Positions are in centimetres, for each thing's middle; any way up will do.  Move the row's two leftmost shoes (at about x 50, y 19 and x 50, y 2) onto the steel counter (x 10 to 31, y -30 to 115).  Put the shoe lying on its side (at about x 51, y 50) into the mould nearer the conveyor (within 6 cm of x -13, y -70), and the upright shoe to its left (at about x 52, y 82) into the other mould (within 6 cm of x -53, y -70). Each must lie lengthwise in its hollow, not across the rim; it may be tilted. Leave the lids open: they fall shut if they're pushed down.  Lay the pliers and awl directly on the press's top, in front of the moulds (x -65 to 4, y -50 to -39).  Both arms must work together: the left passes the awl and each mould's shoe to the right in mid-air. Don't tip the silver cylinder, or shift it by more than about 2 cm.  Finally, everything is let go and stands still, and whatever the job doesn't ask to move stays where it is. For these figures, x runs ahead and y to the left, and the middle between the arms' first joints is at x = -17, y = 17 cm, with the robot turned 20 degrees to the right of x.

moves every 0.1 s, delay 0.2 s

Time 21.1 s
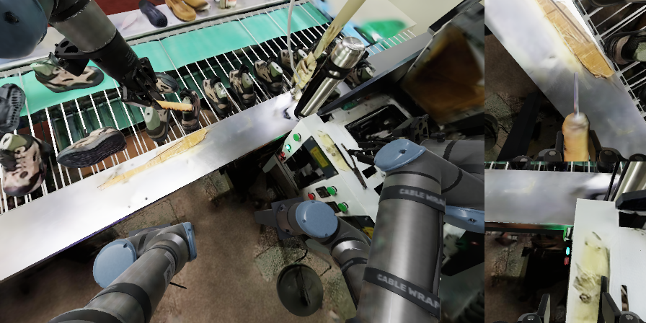C571 R611622314470585543582500557052 L450600328526597498506500600026

R403462540495487496500
R401463536496486497500
R399464533497485498500
R396466527498484499500
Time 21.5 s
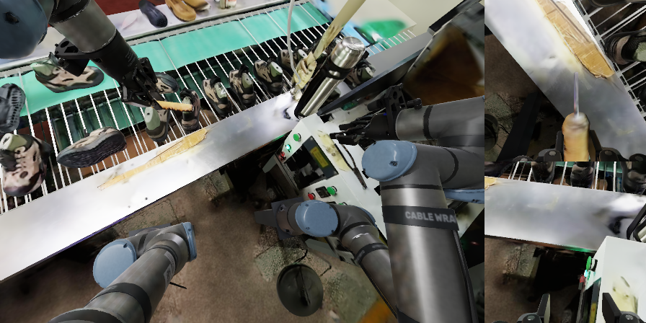C571 R589613324469588536576500565052 L450601328526597498506500600026

R394468522499483500500
R392471514500482501500
R391472509501481503500
R390475502502479504500
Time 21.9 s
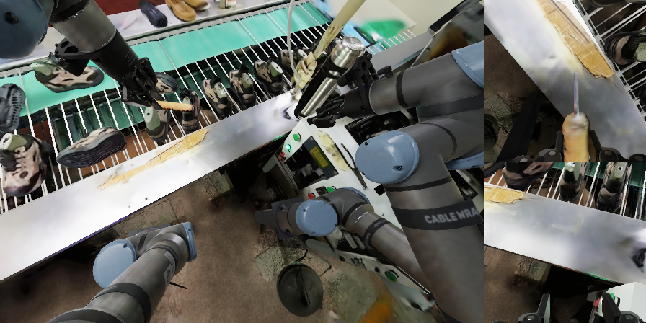C571 R564605331465589530566501575052 L450601328526597498506500600026

R389477497502478505500
R389478493503477506500
R389479491503477507500
R389480489503477507500
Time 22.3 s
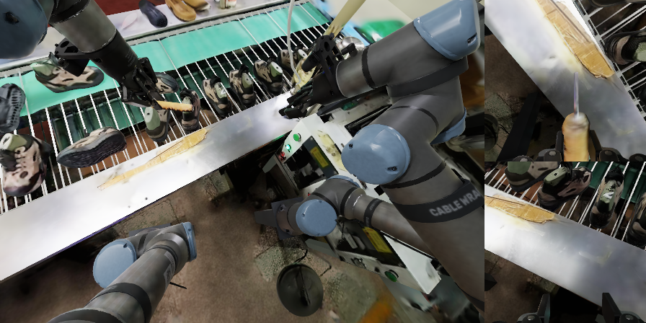C571 R538599333458588524553502585052 L450601328526597498506500600026

R388480488503477507500
R388480488503477507500
R388480488503477507500
R393482488503478507500
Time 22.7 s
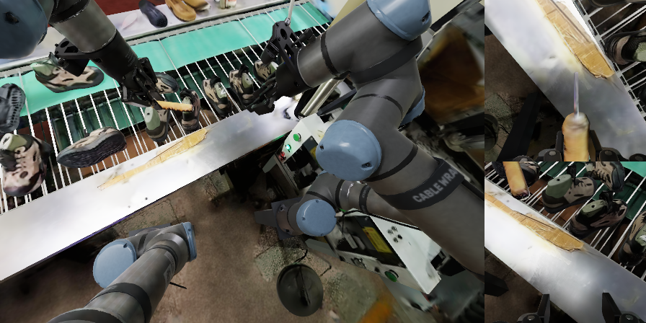C571 R512594331449585517535502594052 L450601328526597498506500600026

R399483489503479507500
R412492491503482506500
R424499493502485505500
R439511495502489503500
